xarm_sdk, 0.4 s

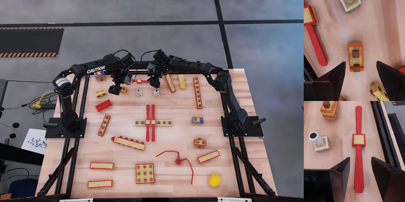R 305 28 61, 8 63 -77, 99 -12 0, 32. L 237 199 75, -1 -1 -100, -96 30 0, 49. Camera -301 15 1024, 42 0 -91, -1 -100 0
right.set_servo_cartesian([304.9, 27.8, 61.1, 179.7, -39.7, 83.6])
right.set_gripper_position(336)
left.set_servo_cartesian([237.0, 199.4, 75.1, 179.7, -0.4, -107.2])
left.set_gripper_position(519)

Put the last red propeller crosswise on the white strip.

right.set_servo_cartesian([305.0, 28.0, 61.3, 179.7, -39.8, 83.5])
right.set_gripper_position(342)
left.set_servo_cartesian([244.1, 204.5, 67.9, 179.7, 0.1, -105.1])
left.set_gripper_position(527)
